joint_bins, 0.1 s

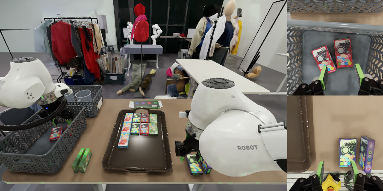R joints 26 -26 15 -161 4 141 38, 294 -182 62, 9 0 -100, 1 -100 1, 58. L joints -4 -14 5 -149 6 146 -12, 470 414 80, 17 3 -98, 14 -99 -1, 57. Camera -17 0 532, 86 0 -51, 1 -100 0

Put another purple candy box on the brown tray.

128 124 127 126 128 126 126 174 128 128 128 128 128 128 128 174
